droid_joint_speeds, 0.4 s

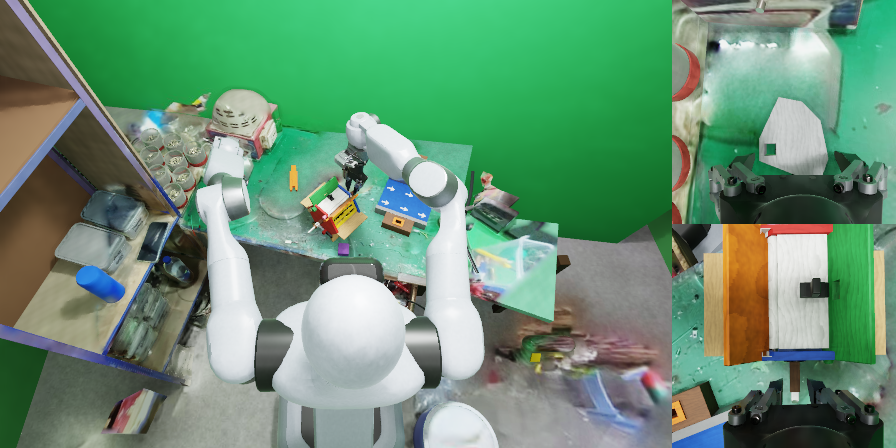R joints 37 87 -100 42 37 17 -75, 620 -52 114, -7 8 -99, 71 71 0, 28. L joints -32 -76 150 -33 -147 42 13, 715 411 31, 25 19 -95, -14 -96 -23, 89. Camera -128 30 1247, 48 -2 -88, -2 -100 1

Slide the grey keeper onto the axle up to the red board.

[-0.05, 0.01, -0.01, -0.02, -0.01, 0.00, 0.04, 0.68, 0.10, -0.03, 0.13, 0.13, -0.11, 0.00, 0.08, 0.00]
